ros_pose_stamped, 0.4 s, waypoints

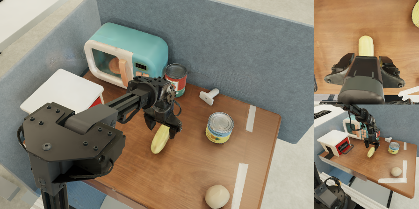R 332 11 55, 1 1 -100, 6 -100 -1, 47. Camera 21 -146 596, 54 30 -78, 48 -88 0
pose: {position: {x: 0.3317, y: 0.0109, z: 0.0547}, orientation: {x: -1.000, y: -0.028, z: -0.003, w: 0.005}}
gripper: {position: 0.0472}

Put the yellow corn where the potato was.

pose: {position: {x: 0.3291, y: 0.0110, z: 0.0172}, orientation: {x: -0.999, y: -0.041, z: 0.001, w: 0.003}}
gripper: {position: 0.0486}
